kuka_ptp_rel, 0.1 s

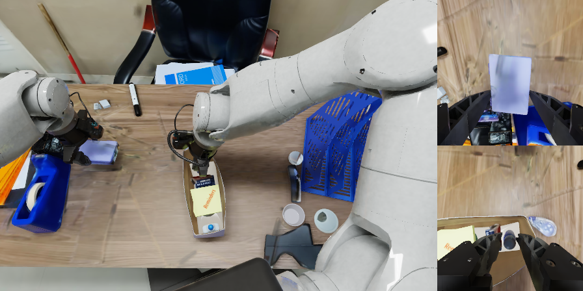R joints -146 64 124 -113 100 29 8, 368 -61 85, 8 25 -96, 95 -31 0, 31. L joints -15 -55 34 -72 -22 8 -70, 501 218 93, -1 1 -100, -93 38 2, 65. Camera 90 -23 770, 40 -15 -90, -34 -94 0

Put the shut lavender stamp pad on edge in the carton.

R: PTP_REL {A1 0.07, A2 0.09, A3 0.10, A4 0.04, A5 0.01, A6 0.04, A7 -0.04}
R: GRIP(37.1)
L: PTP_REL {A1 -2.03, A2 0.21, A3 -0.61, A4 -4.75, A5 0.56, A6 -0.98, A7 -1.09}
L: GRIP(23.9)
